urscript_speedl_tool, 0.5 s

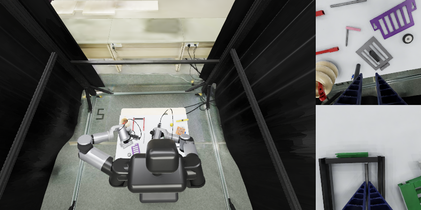R 18 1425 291, 4 97 26, 99 0 -17, 6. L -276 1249 216, 1 100 0, -18 0 -98, 24. Camera 1440, 1 91 42, 100 -1 0

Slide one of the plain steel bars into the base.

speedl(in_tool([-0.001, -0.001, -0.001, 0.00, 0.00, 0.00]), a=5) # right
rq_move(255) # right
speedl(in_tool([0.000, 0.000, 0.000, 0.00, 0.00, 0.00]), a=5) # left
rq_move(197) # left
